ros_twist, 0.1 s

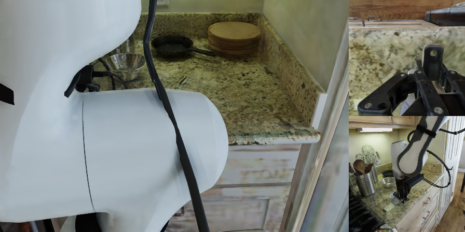R 468 123 37, -2 1 -100, 7 100 1, 24. Camera -250 -54 522, 82 -8 -57, -9 -100 0

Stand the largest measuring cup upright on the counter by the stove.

twist: {linear: {x: 0.002, y: 0.001, z: 0.032}, angular: {x: 0.03, y: 0.02, z: -0.01}}
gripper: {position: 0.045}
